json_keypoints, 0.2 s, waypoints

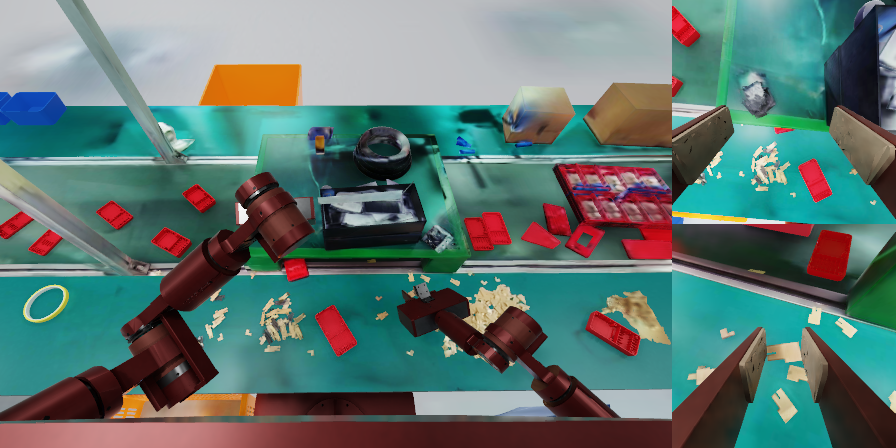R 346 -201 51, 65 23 -72, 33 -94 -1, 25. L 451 115 239, 42 4 -91, 9 -100 0, 74. Base. Head 0 57. Camera 82 1 798, 54 -1 -84, 0 -100 0
{"right": {"points": [268.4, -229.2, 138.3, 338.7, -180.0, 51.5, 353.8, -222.8, 51.2]}, "left": {"points": [400.1, 110.3, 348.0, 454.8, 67.8, 239.3, 446.2, 161.4, 239.1]}, "base": [0.0, 0.0, 0.000], "head": [0.000, 1.001]}

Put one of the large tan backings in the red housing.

{"right": {"points": [260.6, -178.9, 140.6, 330.2, -130.5, 54.0, 343.8, -162.5, 54.0]}, "left": {"points": [400.0, 110.6, 347.9, 454.7, 68.1, 239.3, 446.1, 161.7, 239.0]}, "head": [0.000, 0.999]}
